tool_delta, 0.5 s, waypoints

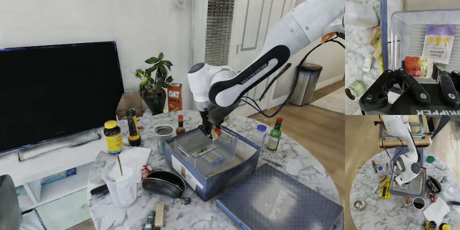R 188 473 730, 31 94 16, -77 34 -53, 52. Camera 587, -1 45 89, 100 2 0

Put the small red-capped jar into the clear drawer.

R485520541498494502460
